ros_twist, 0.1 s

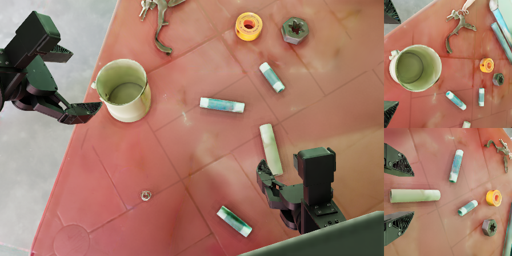R 267 -153 72, 67 -2 -74, -4 -100 -1, 57. L 473 166 142, 22 -58 -79, -94 -34 -1, 108. Camera 144 48 836, 28 -6 -96, -21 -98 0

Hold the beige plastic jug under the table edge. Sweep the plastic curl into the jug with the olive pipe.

right_twist: {linear: {x: -0.012, y: 0.021, z: -0.014}, angular: {x: 0.00, y: 0.02, z: -0.06}}
right_gripper: {position: 0.056}
left_twist: {linear: {x: 0.000, y: 0.001, z: -0.007}, angular: {x: 0.05, y: 0.10, z: -0.08}}
left_gripper: {position: 0.108}
